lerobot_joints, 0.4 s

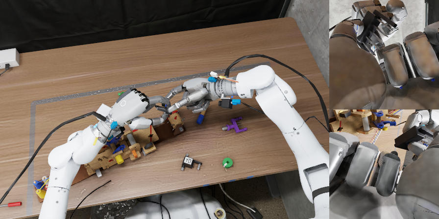R joints -29 -36 -14 -120 13 -63 57, 477 -20 298, -48 82 -32, -65 -9 75, 67, tips -71 -124 234, -68 -204 235, -30 -145 134, -9 -147 131, 10 -153 122. L joints 38 33 22 -84 30 -59 3, 471 -13 296, 3 -87 -49, 70 -33 63, 12, tips -57 157 220, -57 179 223, -30 153 127, -9 155 123, 10 161 115. Camera 47 80 1131, 46 -9 -88, -19 -98 0
{"right_j1.pos": -28.6, "right_j2.pos": -36.0, "right_j3.pos": -13.9, "right_j4.pos": -120.0, "right_j5.pos": 13.3, "right_j6.pos": -63.3, "right_j7.pos": 57.4, "right_grip.pos": 70, "right_thumb_x.pos": -71.3, "right_thumb_y.pos": -123.8, "right_thumb_z.pos": 234.1, "right_index_x.pos": -68.2, "right_index_y.pos": -204.1, "right_index_z.pos": 234.6, "right_middle_x.pos": -30.0, "right_middle_y.pos": -144.6, "right_middle_z.pos": 134.2, "right_ring_x.pos": -8.9, "right_ring_y.pos": -146.8, "right_ring_z.pos": 130.5, "right_little_x.pos": 10.0, "right_little_y.pos": -153.5, "right_little_z.pos": 122.4, "left_j1.pos": 38.2, "left_j2.pos": 32.5, "left_j3.pos": 22.1, "left_j4.pos": -83.7, "left_j5.pos": 30.0, "left_j6.pos": -58.6, "left_j7.pos": 3.5, "left_grip.pos": 13, "left_thumb_x.pos": -56.8, "left_thumb_y.pos": 157.1, "left_thumb_z.pos": 220.3, "left_index_x.pos": -57.2, "left_index_y.pos": 179.4, "left_index_z.pos": 222.5, "left_middle_x.pos": -29.8, "left_middle_y.pos": 152.9, "left_middle_z.pos": 127.1, "left_ring_x.pos": -9.0, "left_ring_y.pos": 154.8, "left_ring_z.pos": 123.3, "left_little_x.pos": 10.4, "left_little_y.pos": 160.5, "left_little_z.pos": 115.1}

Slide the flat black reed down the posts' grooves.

{"right_j1.pos": -25.5, "right_j2.pos": -39.3, "right_j3.pos": -12.8, "right_j4.pos": -114.1, "right_j5.pos": 14.3, "right_j6.pos": -59.4, "right_j7.pos": 61.7, "right_grip.pos": 74, "right_thumb_x.pos": -71.2, "right_thumb_y.pos": -123.9, "right_thumb_z.pos": 234.1, "right_index_x.pos": -68.1, "right_index_y.pos": -203.9, "right_index_z.pos": 234.7, "right_middle_x.pos": -29.9, "right_middle_y.pos": -144.5, "right_middle_z.pos": 134.2, "right_ring_x.pos": -9.0, "right_ring_y.pos": -146.8, "right_ring_z.pos": 130.5, "right_little_x.pos": 10.0, "right_little_y.pos": -153.5, "right_little_z.pos": 122.4, "left_j1.pos": 38.3, "left_j2.pos": 35.8, "left_j3.pos": 19.7, "left_j4.pos": -83.9, "left_j5.pos": 34.2, "left_j6.pos": -61.8, "left_j7.pos": 5.1, "left_grip.pos": 0, "left_thumb_x.pos": -56.8, "left_thumb_y.pos": 157.1, "left_thumb_z.pos": 220.3, "left_index_x.pos": -57.2, "left_index_y.pos": 179.4, "left_index_z.pos": 222.5, "left_middle_x.pos": -29.8, "left_middle_y.pos": 152.9, "left_middle_z.pos": 127.1, "left_ring_x.pos": -9.0, "left_ring_y.pos": 154.7, "left_ring_z.pos": 123.5, "left_little_x.pos": 10.3, "left_little_y.pos": 160.5, "left_little_z.pos": 115.1}
